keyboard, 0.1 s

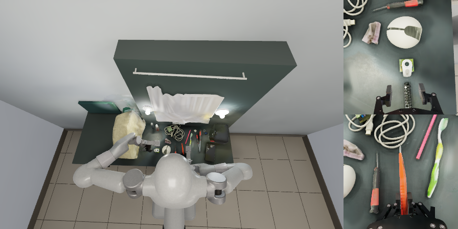R 86 1282 200, -14 75 64, 99 12 8, 11. L -190 1218 242, 37 93 0, -3 1 -100, 49. Camera 1332, -1 91 41, 100 1 0

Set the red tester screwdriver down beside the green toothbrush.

R> d1 f4 s1 x11 L> a2 s1
